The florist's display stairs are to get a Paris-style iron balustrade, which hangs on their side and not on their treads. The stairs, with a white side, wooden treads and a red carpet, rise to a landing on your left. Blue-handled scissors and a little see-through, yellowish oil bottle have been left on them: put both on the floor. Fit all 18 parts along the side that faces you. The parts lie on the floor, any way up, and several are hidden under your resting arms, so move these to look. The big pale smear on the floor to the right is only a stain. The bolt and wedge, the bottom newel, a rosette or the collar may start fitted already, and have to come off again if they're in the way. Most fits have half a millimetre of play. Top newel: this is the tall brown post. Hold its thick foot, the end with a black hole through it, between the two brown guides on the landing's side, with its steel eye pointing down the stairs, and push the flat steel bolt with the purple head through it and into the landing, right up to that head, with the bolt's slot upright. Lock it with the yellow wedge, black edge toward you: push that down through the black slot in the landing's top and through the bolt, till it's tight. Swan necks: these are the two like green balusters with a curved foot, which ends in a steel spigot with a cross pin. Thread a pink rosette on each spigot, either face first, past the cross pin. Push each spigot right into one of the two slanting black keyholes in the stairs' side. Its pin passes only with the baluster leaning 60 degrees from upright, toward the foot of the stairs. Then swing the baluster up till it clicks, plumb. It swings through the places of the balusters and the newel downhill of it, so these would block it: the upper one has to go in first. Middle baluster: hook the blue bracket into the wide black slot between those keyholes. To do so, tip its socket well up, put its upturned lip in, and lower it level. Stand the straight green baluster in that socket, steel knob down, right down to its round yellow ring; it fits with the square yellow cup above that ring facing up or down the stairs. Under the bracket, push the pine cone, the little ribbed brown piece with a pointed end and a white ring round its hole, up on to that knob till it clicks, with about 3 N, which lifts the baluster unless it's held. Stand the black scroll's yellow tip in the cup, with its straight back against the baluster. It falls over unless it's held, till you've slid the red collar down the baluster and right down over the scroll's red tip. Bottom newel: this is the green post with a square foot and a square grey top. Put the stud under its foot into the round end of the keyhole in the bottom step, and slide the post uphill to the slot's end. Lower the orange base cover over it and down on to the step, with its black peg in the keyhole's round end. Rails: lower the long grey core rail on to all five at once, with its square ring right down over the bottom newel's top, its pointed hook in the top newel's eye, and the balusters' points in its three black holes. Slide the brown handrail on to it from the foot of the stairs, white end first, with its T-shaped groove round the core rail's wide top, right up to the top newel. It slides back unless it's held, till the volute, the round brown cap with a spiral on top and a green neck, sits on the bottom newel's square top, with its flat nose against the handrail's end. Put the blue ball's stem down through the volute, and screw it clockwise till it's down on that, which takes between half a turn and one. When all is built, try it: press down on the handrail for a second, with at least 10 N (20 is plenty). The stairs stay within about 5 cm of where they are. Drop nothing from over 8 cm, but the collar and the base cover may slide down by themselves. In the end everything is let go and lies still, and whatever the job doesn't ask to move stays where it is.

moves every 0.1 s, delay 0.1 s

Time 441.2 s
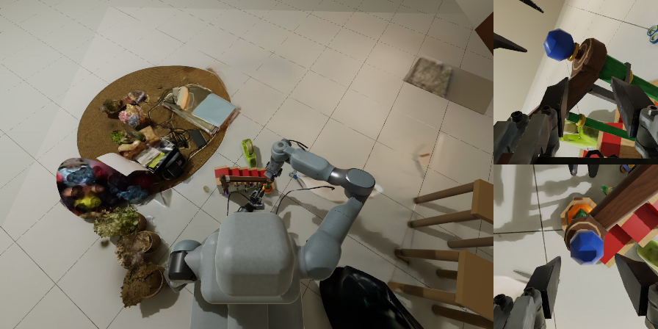C566 R541787358497600498416498554050e612686310 L530800345557517580532585459038e425762223

R502500501e490460508
R503500502e487456508
R505499502e485454507
R506499502e482454506
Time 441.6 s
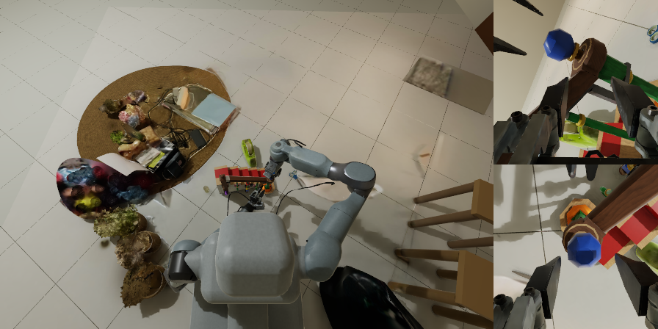C566 R540787358497600498416498554050e608675313 L530800345557517580532585459038e425762223

R505499502e479454506
R505499502e476454506
R506499503e474455504
R506499503e471457504
